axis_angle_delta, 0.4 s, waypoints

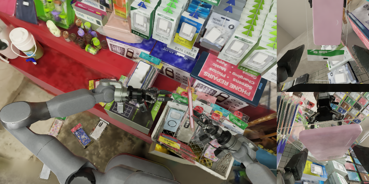R 380 -110 563, 31 92 24, -59 -1 81, 82. L 419 -5 596, 19 -98 11, 59 2 -80, 88. Camera 137 60 1392, 31 9 -95, 29 -96 0

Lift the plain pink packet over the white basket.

right position: 0.0 0.0 0.0; gripper: 4.0
left position: 2.1 -6.3 1.4; rotation: 0.52 0.07 -0.85 7.9; gripper: 8.8
